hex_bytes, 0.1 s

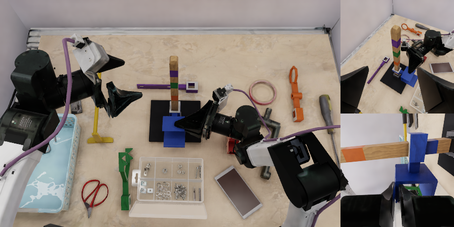R 16 846 339, -93 7 37, 5 100 -7, 6. L -105 602 350, 86 17 48, 49 1 -87, 88. Camera 983, -2 92 40, 100 2 0

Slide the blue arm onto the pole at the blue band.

8027F17FF7E680081DFFF800800800800800800002
